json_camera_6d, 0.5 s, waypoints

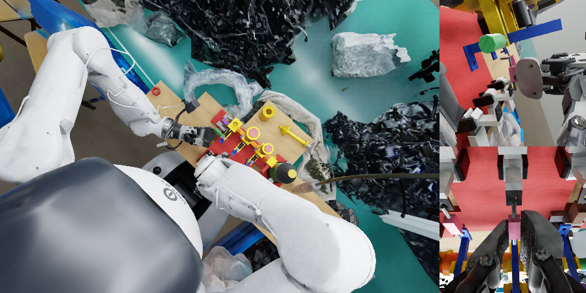R 21 56 842, 12 -9 99, -73 -68 3, 10. L -29 -24 834, 97 24 -4, -11 30 -95, 99. Camera 985, 0 -8 -100
{"right": {"position": [0.021, 0.056, 0.842], "rotation": [-0.671, 0.728, 0.142, -0.733, -0.680, 0.026], "gripper": 0.010}, "left": {"position": [-0.029, -0.024, 0.834], "rotation": [0.216, -0.922, -0.322, -0.114, 0.303, -0.946], "gripper": 0.099}}

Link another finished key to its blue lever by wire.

{"right": {"position": [0.027, 0.049, 0.843], "rotation": [-0.678, 0.721, 0.145, -0.726, -0.687, 0.027], "gripper": 0.000}, "left": {"position": [-0.030, -0.024, 0.834], "rotation": [0.215, -0.922, -0.323, -0.115, 0.305, -0.945], "gripper": 0.100}}
